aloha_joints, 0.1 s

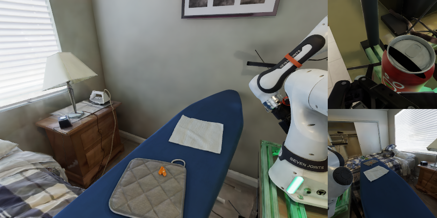R joints 30 -29 -108 -153 -57 94 4, -69 -232 1, -71 40 -58, 48 87 0, 87. Camera 209 596 434, 41 -80 -43, -89 -46 -1
[0.530, -0.502, -1.885, -2.675, -0.997, 1.639, 0.064, 1.00]

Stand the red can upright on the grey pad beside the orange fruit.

[0.530, -0.502, -1.885, -2.675, -0.997, 1.639, 0.064, 0.54]
